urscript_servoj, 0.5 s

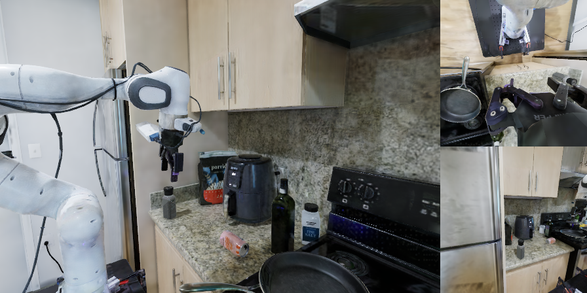R joints -3 -51 -14 -139 0 86 -8, 256 -66 357, -4 21 -98, 9 97 21, 88. Camera -46 -740 552, 61 78 -13, 79 -62 -2
servoj([-0.0475, -0.8880, -0.2458, -2.4313, 0.0080, 1.4965, -0.1391])
rq_move(0)

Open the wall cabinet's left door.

servoj([-0.0334, -0.9747, -0.1629, -2.4148, 0.0828, 1.6677, -0.1072])
rq_move(108)
